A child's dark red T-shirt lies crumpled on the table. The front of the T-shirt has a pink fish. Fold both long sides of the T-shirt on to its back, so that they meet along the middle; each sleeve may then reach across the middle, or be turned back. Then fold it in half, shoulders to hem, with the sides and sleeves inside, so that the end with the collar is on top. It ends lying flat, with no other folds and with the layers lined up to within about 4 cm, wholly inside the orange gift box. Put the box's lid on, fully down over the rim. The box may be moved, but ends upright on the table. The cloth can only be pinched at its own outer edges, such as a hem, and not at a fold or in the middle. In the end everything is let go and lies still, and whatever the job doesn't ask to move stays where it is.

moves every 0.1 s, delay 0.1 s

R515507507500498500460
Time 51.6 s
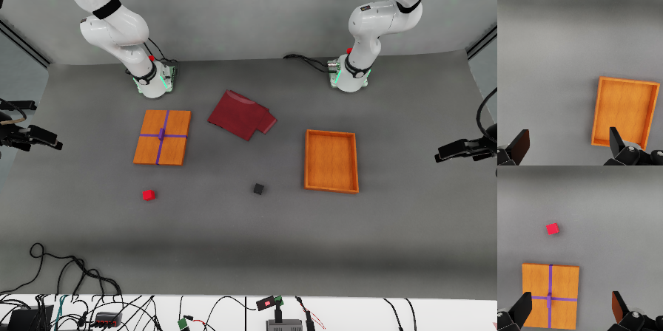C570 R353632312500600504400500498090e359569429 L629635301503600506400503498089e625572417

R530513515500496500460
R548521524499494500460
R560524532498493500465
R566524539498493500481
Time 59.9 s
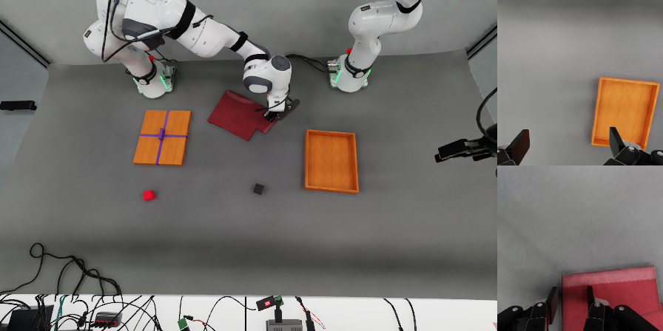C570 R523734398500600500426500433036e421607413 L629635301503600506400503498089e625572417

hold
hold
hold
hold
R499499499500500500464
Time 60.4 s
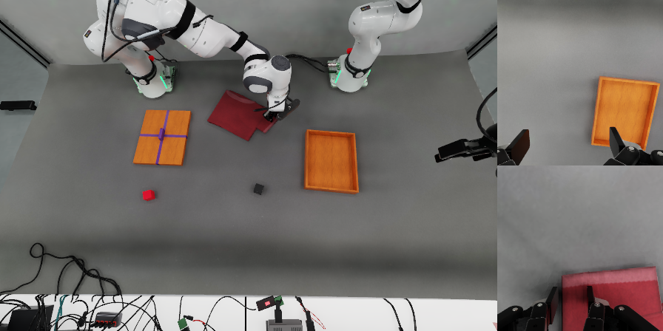C570 R523734398500600500426500433036e421607413 L629635301503600506400503498089e625572417

R499499499500500500464
R500499499500500500465
R499501500501500501482
R498503501501500501488
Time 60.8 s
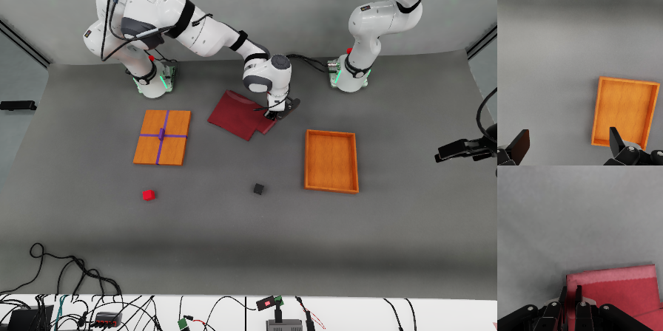C570 R523733398500600499426500433013e421607414 L629635301503600506400503498089e625572417

R500502501501500501488
R500501501501500500488
R501501500
hold
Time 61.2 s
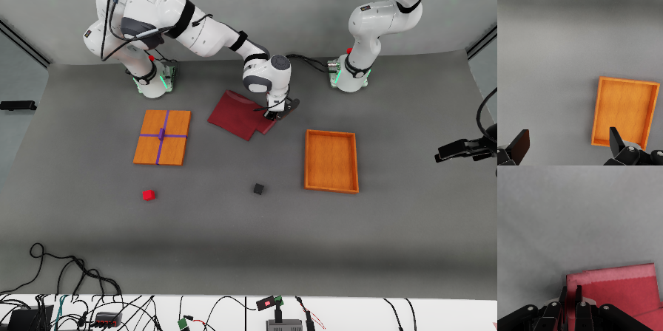C570 R523734398500600500426500433013e421607414 L629635301503600506400503498089e625572417

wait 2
R501501502
R501501502
R502501502
R501501502
R497484500495504497490
R493467499490508494490
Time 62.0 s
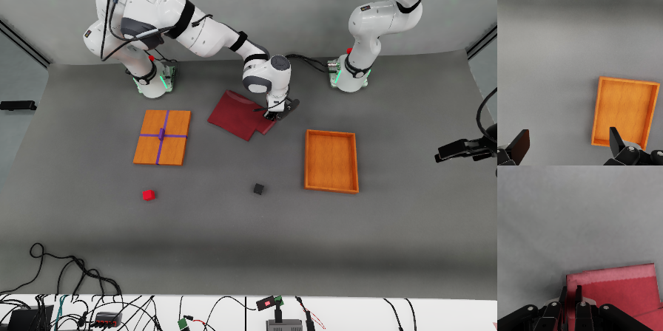C570 R523734397500600500426500433013e421606414 L629635301503600506400503498089e625572417

R488448497484511490490
R480433495480513489490
R471420493478513488490
R465414491479513488490
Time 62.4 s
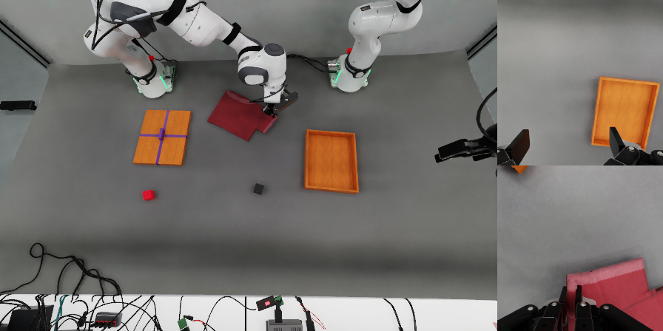C570 R523724397508599488419500441013e416597419 L629635301503600506400503498089e625572417

R460412487482510489490
R458414484485508490490
R457417481488505492490
R457420479491503494490
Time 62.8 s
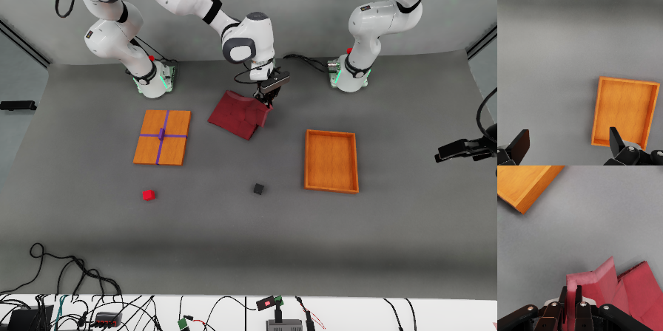C570 R515700394516595471414499450013e403581430 L629635301503600506400503498089e625572417

R457422479493502495490
R457423480494501496490
R456423481495500498490
R456422482495500498490
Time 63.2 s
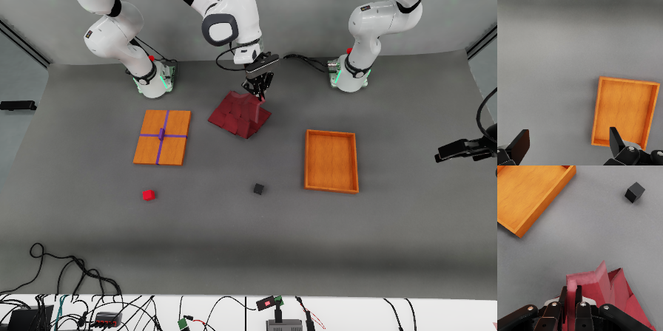C570 R506679387520591464412500452013e388572438 L629635301503600506400503498089e625572417

R457422483496499498490
R457422483496499497490
R457423483496499497490
R457424482496499497490
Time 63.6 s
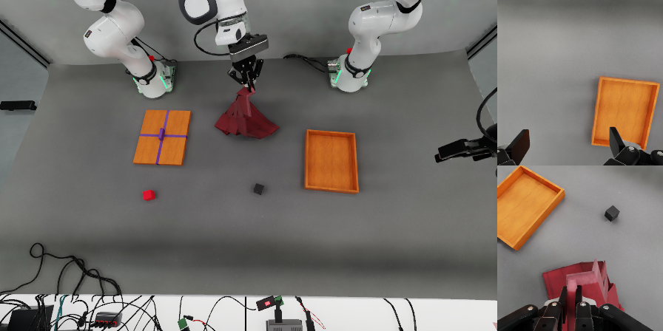C570 R496657381521589460412499452013e374567446 L629635301503600506400503498089e625572417

R457425481497498498490
R457427480497497498490
R457428476498495498490
R459428474499494498490
